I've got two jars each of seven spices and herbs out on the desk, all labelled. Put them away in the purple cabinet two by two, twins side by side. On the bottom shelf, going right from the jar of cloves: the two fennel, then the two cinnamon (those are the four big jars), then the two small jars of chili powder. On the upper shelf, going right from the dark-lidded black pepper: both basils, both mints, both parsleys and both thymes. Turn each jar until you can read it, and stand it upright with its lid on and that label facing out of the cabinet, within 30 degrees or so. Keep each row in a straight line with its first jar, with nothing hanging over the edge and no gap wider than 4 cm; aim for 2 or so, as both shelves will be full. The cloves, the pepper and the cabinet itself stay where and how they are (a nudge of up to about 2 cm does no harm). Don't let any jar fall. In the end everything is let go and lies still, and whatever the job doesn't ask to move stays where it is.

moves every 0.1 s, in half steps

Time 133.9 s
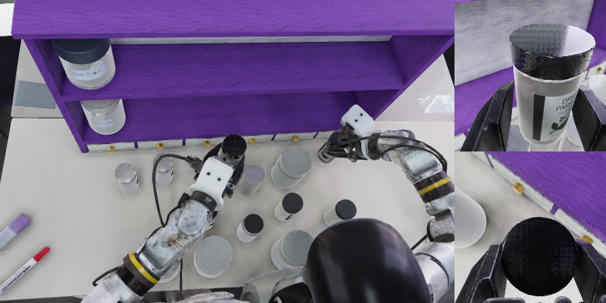C565 R589693345457582537566500575044e622648287 L530666328545514588589499455043e477666255

R522500503502482498490 L561470514498494502490
R522498503502482498490 L561464516498494502490
R524498503502484498490 L559464515500496502490
R522498503502486498490 L552460517498494502490
R522498503502488498490 L550454522498492502490
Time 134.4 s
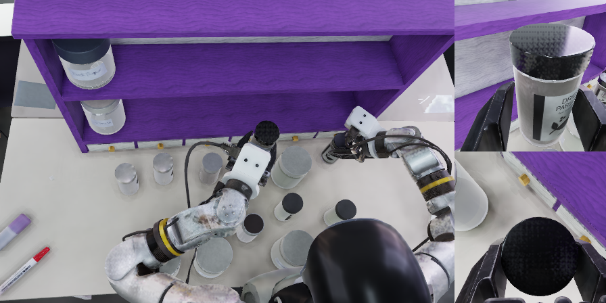C565 R592694345452582531555500583044e622648287 L542658331542515589591498458043e484668272

R522498503502488498490 L552446523500492502490
R522502501502488498490 L539446525498492504490
R520504501502490498490 L529440528500492502490
R518504500502492500490 L521440529500492502490
R516506498500494500490 L517450522500494500490
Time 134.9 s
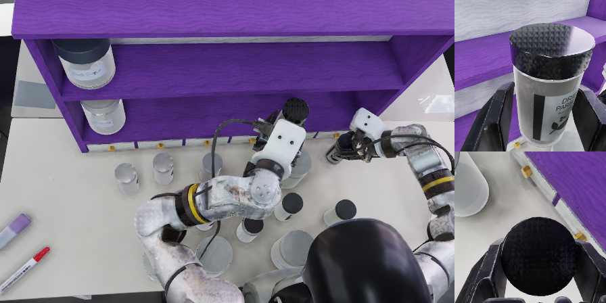C565 R595694344449582527546499589044e622648288 L552644336538516591592500461043e495659290

R514510500 L509456523
R512510500 L505460523
R512510501 L501462522502496498490
R510508501500500500490 L504464517
R510506501 L504468513
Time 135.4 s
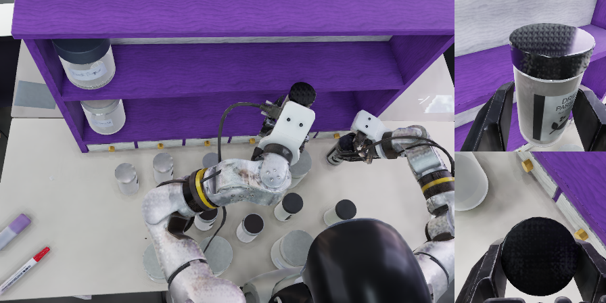C565 R595696344449582526544499590044e622649288 L553639341536518592593500463043e498654293

R510506499 L502470512
R510506499 L502470512504498497490
R510506501 L503468510504498497490
R510506501 L503468510504498497490
R510504501 L503474506e515494508
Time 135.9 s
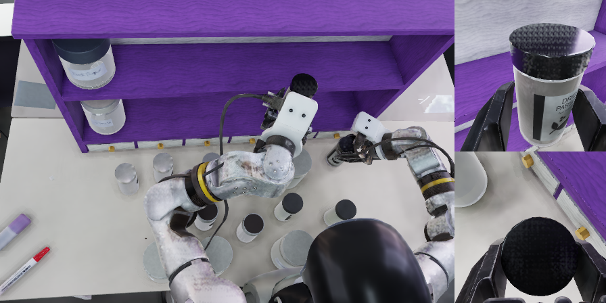C565 R596697344449582526544499590044e622650288 L553637343535518592594500465043e499651294

R510502501 L503478504e513498506
R508502501 L502480502506498499490
R506500501 L496480503506496499490
R506500501 L500482502506498499490
R506500501 L502482502506500499490
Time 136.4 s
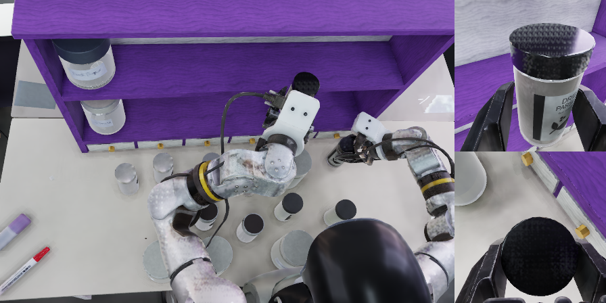C565 R597697344449582526544499590044e622650288 L553636343535518592593500464043e500652295

R506500503 L500484502
L500490502
L500494500
hold
hold
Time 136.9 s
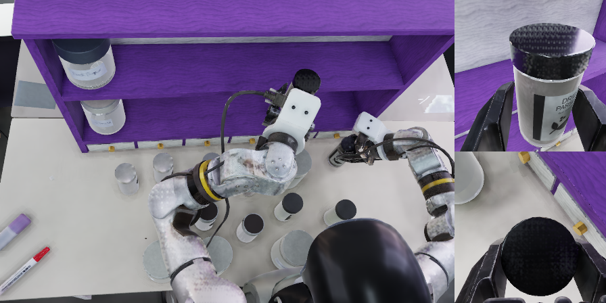C565 R597697344449582526545499589044e622650288 L553634343535516592594500465043e500651295

hold
hold
R498500500500500500538 L499498506
R498500500502500500538 L499494512
R500500500502500500532 L498494520
R498500500500500502512 L495494522500496500490
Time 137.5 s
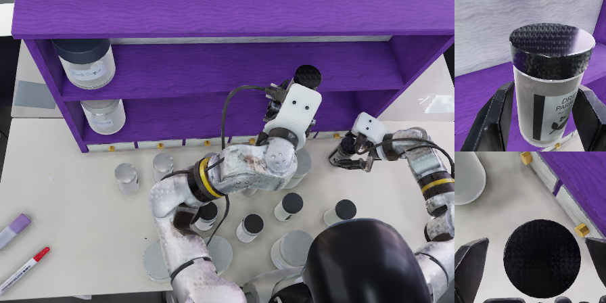C565 R597697344449582526544499590080e622650287 L553633345535516592593500464043e500650295

R502504500505510509500 L493498527
R502510500510518517500 L494500530
R498510502515522524500 L494504535
R493502507521522529500 L493506537
R495500507523524529500 L493506541
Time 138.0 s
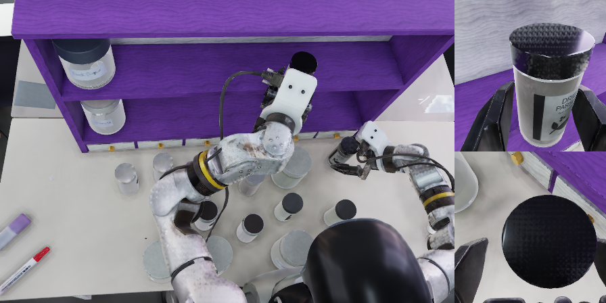C565 R597702343443572539557500582080e625654282 L552634352534516592594499465043e501649296

R497496510527526530500 L493508543500502500490
R495494509527528530500 L496510546
R493490509527530530500 L498512548502504500490
R493486509527532526500 L501512542
R495482511527534524500 L501510536502504500490
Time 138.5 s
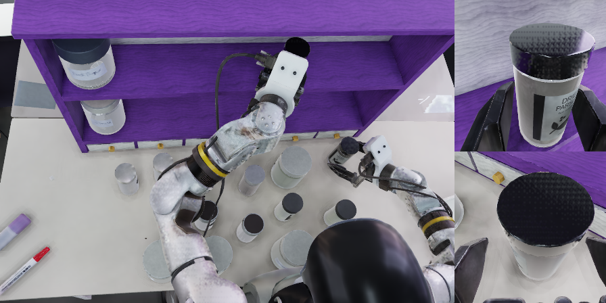C565 R598703344444553564575499567080e627659273 L551637362536517592593499463043e501648296

R493484509518522514500 L503504521
R495490505518522514500 L502500512
R500496502522526515500 L503500506
R500502496526532517500 L505500511
R500498500528532516500 L504500513502504500490
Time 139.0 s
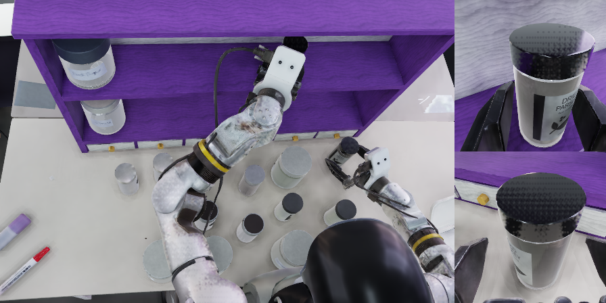C565 R597702345455535582588500548080e625665267 L551638365537517591593499462042e502648296

R500498498519520508500 L505500509
R500496500519520506500 L503502508
R506498501519528506500 L503500510
R500502498515520506500 L503502508
R504496500516520504500 L503504506
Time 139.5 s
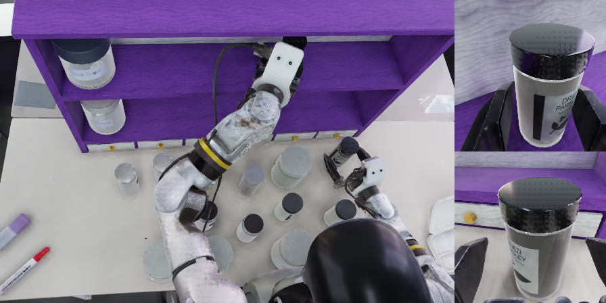C565 R598702346469520593595500532080e622671264 L551639367538516591592499461042e503648297

R503492504516524504500 L505508507
R498496500512518503500 L505506505
R499498496506508501500 L504506502
R497500494 L502506498
R495504493 L502506498
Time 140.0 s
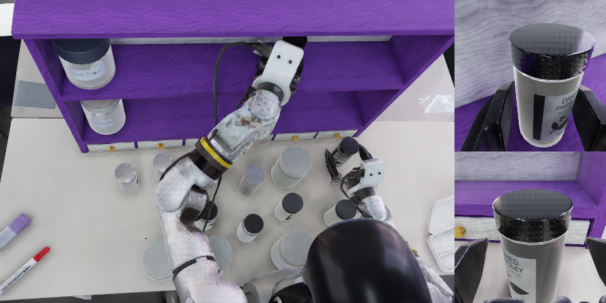C565 R598700347478513597597499522080e620674264 L551639368538515591592498461042e503648297

R495506493 L504506499
R495506493 L504506499
R495504495 L502506498
R495502495 L502506498
R496502498 L502506498
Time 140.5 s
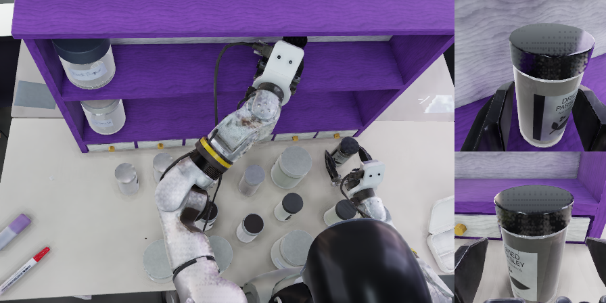C565 R598701346478514597597500522080e620674263 L551639368538515591592499462042e503648297

R496502498 L502506498
L502504498
L502504498
L502504498
L502504498
L500504498
hold
R500500500498500500460 L500502500500502500518
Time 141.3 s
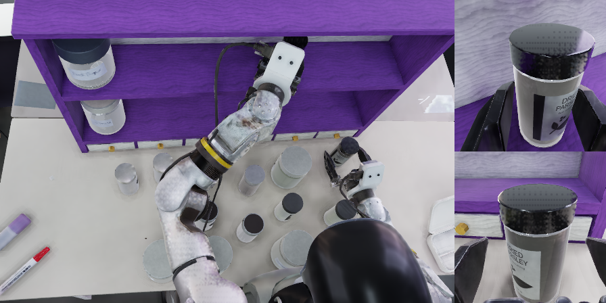C565 R598701346477514596597500523074e620674263 L552639368538515591592500461043e503648297

R500498502500500500460 L498502500500502500518
R500498502500500500460 L498502500500500500515
R502500502500500498460 L496482501505498495500
R501494506500500498460 L494480497505498495500
R501488510500498498460 L495482491
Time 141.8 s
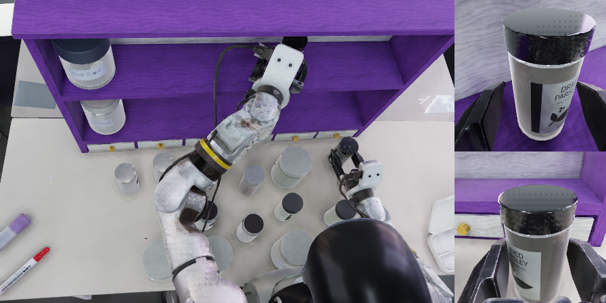C565 R598700346477514596597500523042e620673263 L552641367539517590592500460059e502648296

R499482510500492500460 L494488485
R495476509500488500490 L492496481
R487468504500480500490 L491498475
R484464502502474500490 L488496468
R478456499502466502490 L484494454
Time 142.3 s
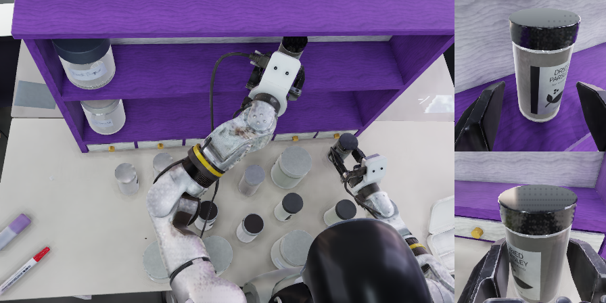C565 R595696347464515592593498537042e623670265 L549640362539516591592499461059e499650295

R478452499502464502490 L477492441
R482452498502468502490 L471494430500504500500
R484456498502472502490 L471494424498506502500
R486458498502476502490 L470496422498506502500
R492468501502484502490 L483496443
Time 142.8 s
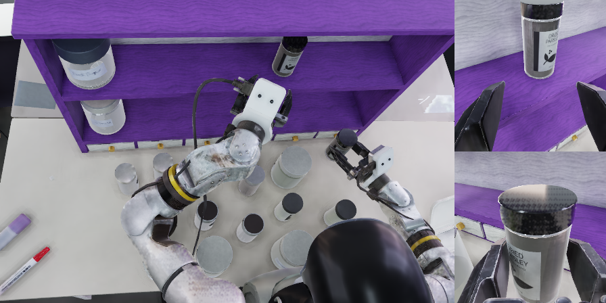C565 R591689345443516581582499557042e626665267 L543640348541518590591500459059e489653288

R494464499502482502490 L476512451492508503500
R492456499502476502490 L466528451485514506500
R496454500504478500490 L464534453485514506500
R496454500504478500490 L467542460483520508500e467514458
R496452500502476500490 L468550466481524510500e471514456
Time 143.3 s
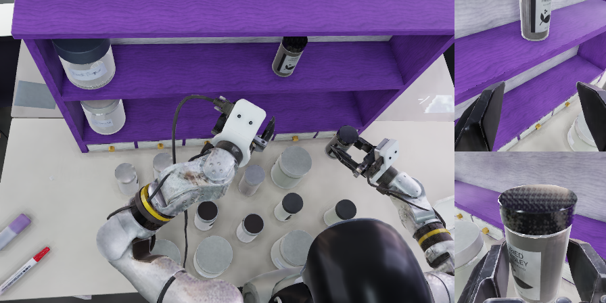C565 R588682343429515569570499572042e627661269 L536647337549529582586499449059e481654280

R498454502502478502490 L463550475483520510500
R500452500500478502490 L458552481487520510500
R498450500502476502490 L458560483487524510500
R500448502502478500490 L455558486489522511500
R498444502502478502490 L457558489488522513500
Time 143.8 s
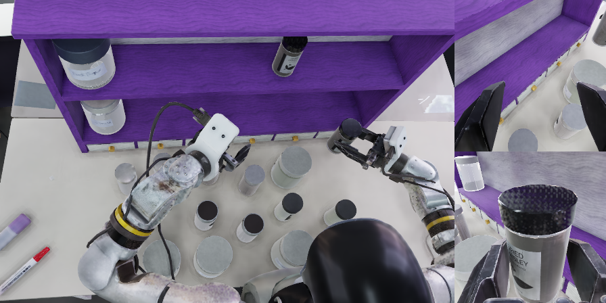C565 R585674342417515553554499584042e627657274 L528660332561542567575498433059e476655270

R498438500500474500490 L455560488488526515500
R498446502502480502490 L463552491488520513500
R496438501502478502490 L467552494486520516500
R490428499500474502490 L470554494483524520500
R494432501500480502490 L470544498488518519500
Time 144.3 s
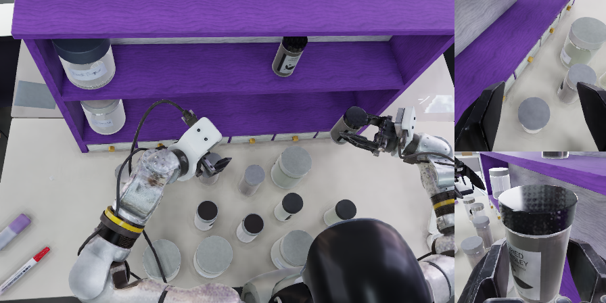C565 R582661342407515535535498594042e626652280 L522670329567555550561498421059e474653267

R494436499498486502490 L474544499488516517500
R488430500498488502490 L476540499488518517500
R484422502502488502490 L475536503488518519500
R485424506500498502490 L476536499487516521500
R487432508500508502490 L478536495487514521500
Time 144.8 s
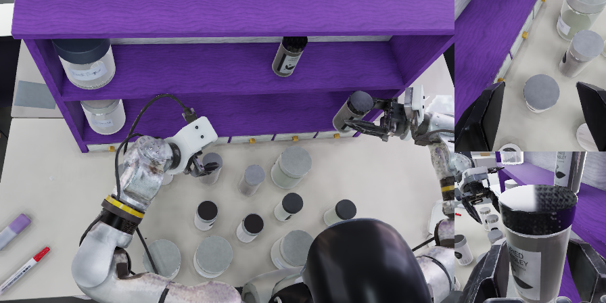C565 R579648342405516527527499596042e625647284 L519677329565567536549499413059e475650271

R485436508500510504490 L481532494488512519500
R485440506501508504490 L482526496490510517500
R493454505503506504490 L486518496495504509500
R495460505503508504490 L487516494495502511500
R495462507503512504490 L487514492495502511500
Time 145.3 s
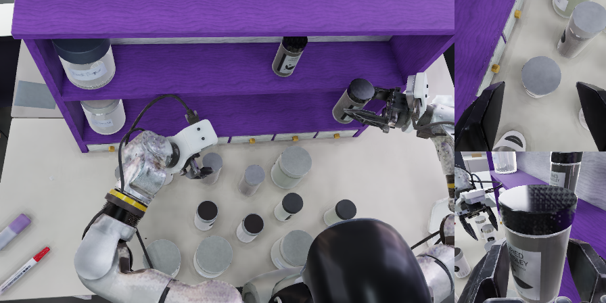C565 R576641343407517532532500595042e625643285 L517681327561574528543498410059e475649273

R493460509503512504490 L485514492494502513500
R495460507503510504490 L485514494495502511500
R495462507503510504490 L487512494495500511500
R497464506503510504490 L486510496495500511500
R497464506503510504490 L487510494495500511500
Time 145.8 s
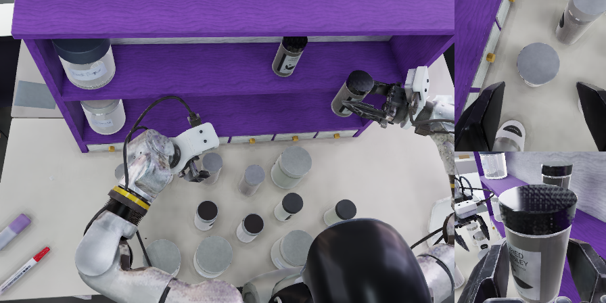C565 R574638345409517538539500592042e625641285 L515684326555580523540498409059e476648273

R498466504503508504490 L489510495497500510500
R500470502505506505490 L490506497
R502476502506504503490 L492502501
R504476500506502503490 L492502501
R504480500 L492500501
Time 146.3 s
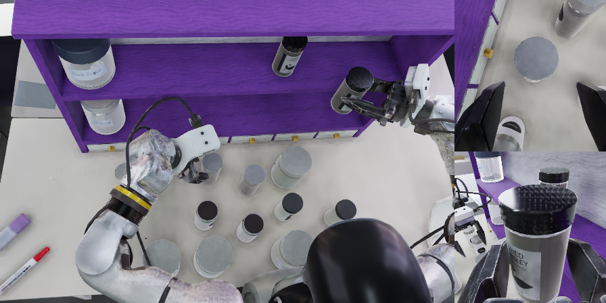C565 R573636345410516540541500591042e625641285 L514684325553582522540499408059e476647274

R504480500 L494500501
R504480500 L496502501
R504484500 L496502501
R504490502
R502494502
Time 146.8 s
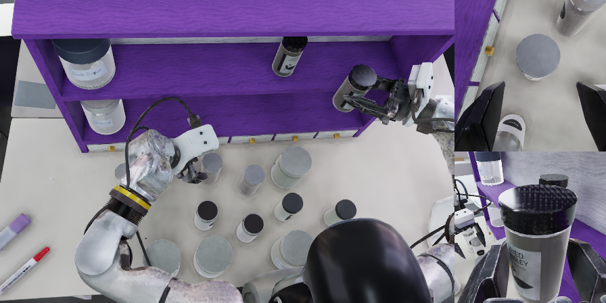C565 R573634345410515541541499591042e625640284 L514685325552582522540499408059e476647274

hold
hold
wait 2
L511514505500500500507
L521530511500500500507
L531542512
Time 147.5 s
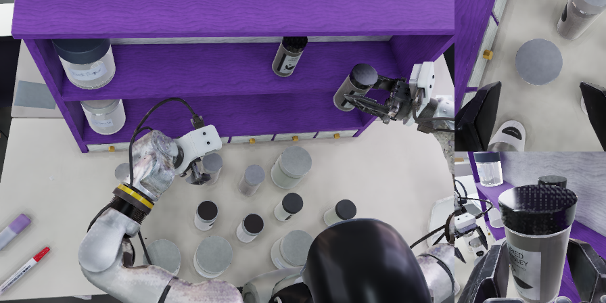C565 R574634345410515541542499591042e625640285 L516687326553582522540499408065e477649275

L527542511
L523536509
L515530508
L515524506
L513518506
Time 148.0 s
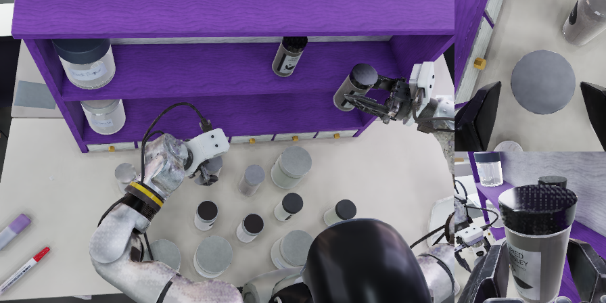C565 R573634345410515541542499591042e625640285 L520694328552582522541498409065e479653278

L514516504
L512516503
L514516502
L514516502
L510510501
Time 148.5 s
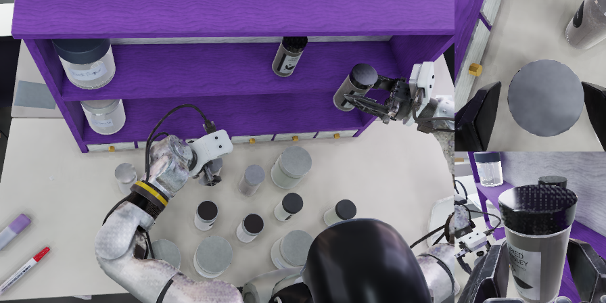C565 R573634345410515541541499591042e625640285 L522697329552582522541498409065e481655279

L508506501
L504502499
L506502499
L506500499
L504500499
L504500499
L504500499
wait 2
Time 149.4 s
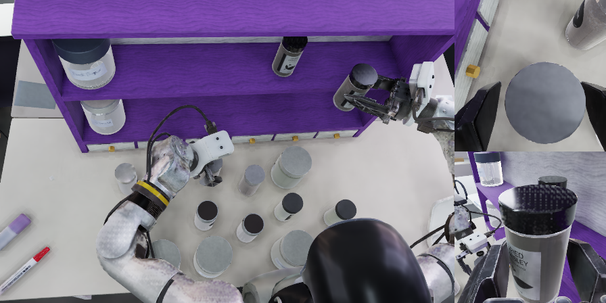C565 R573634345410515541541499591042e625640285 L523698329552582522541498409065e481655279

hold
hold
R498496504500502500490 L500498500500500500460
R495492505500506500490 L500498500500500500460
R493492511500508500490 L500498500500500500460
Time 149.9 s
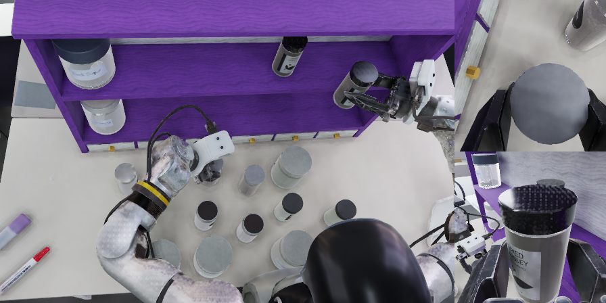C565 R573633346411514543544498590042e625640285 L523698329552582522540499408042e481655279

R492494513498510500490 L500498500500500500460
R488494515500508500490 L500490500500500500460
R488500517498508500490 L502482500500498500460
R487504521 L502476498500496500490
R489508523498506500490 L500476498500494498490
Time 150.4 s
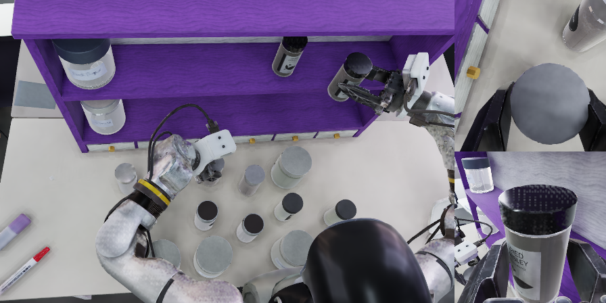C565 R570631349413514547547499588042e623640288 L523696329551583521541498409043e481654279

R492514531498508498490 L494474497502490498490
R492516533498510498490 L493474495502486498490
R489520539500512498490 L485474490502480498490
R489526543500514498490 L480478483500476498490
R491520539500516498490 L471482476500470498490
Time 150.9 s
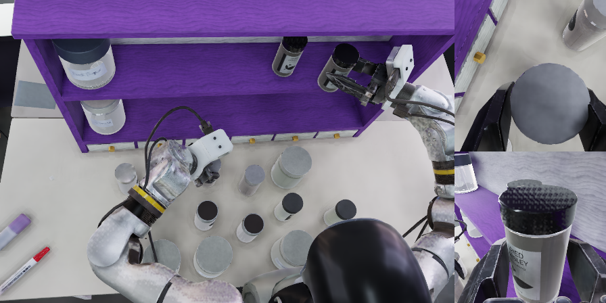C565 R567635357417515554554500584042e619642292 L520692326548583528553498415043e478653276

R492516533502516498490 L463486473502466498490
R495512528502514498490 L456490468502460498490
R493508523502510498490 L452492468502458498490
R493506521502510498490 L453492472504460499490
R493504521502510498490 L454494478504464500490
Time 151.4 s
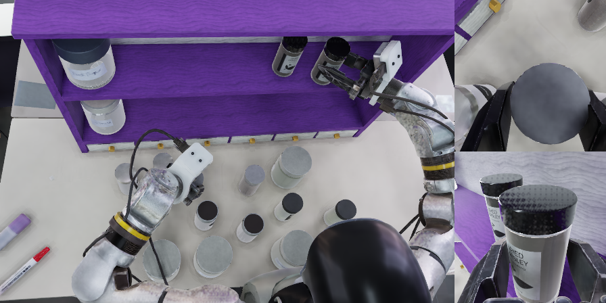C565 R566638363422515561562500579042e617644294 L511692319538583540575498434043e474656265

R494502519502510498490 L458494483504468500490
R494500519502508498490 L458498485504468500490
R494500515502508498490 L456504482502466500490
R494500513502506498490 L460504483502468498490e493502459
R497500510 L462504483502470500490e491492461
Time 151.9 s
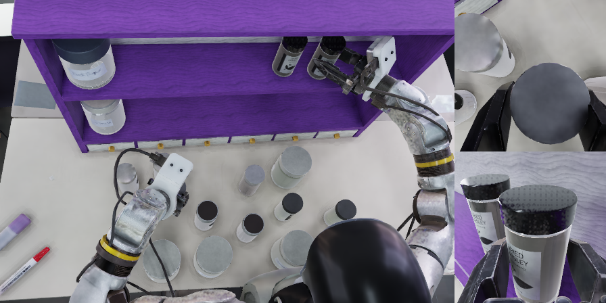C565 R565639366426515565566500575042e615644296 L501693314526583549589499454043e474660257

R497498506 L477500491502482498490
R497498508502504498490 L486502496502484496490
R495498507 L480506498502482500490
R493498507 L481510494500482500490e495490479
R495500505502502500490 L487512494498486500490e494484481
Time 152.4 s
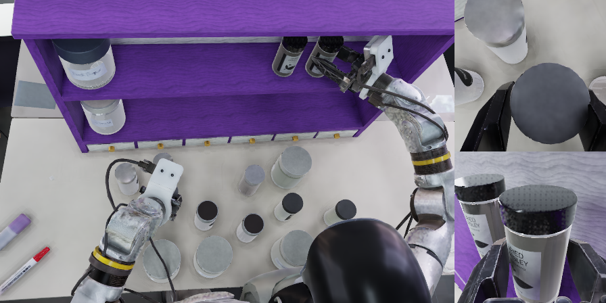C565 R564639368427515566567501574042e614644297 L498694313519582553594500466043e473659253

R497500506 L490514497498488498490
R495500505502502498490 L496520498499490496490
R497502506 L490522497498490500490
R498502504 L492516497498492500490
L492510497
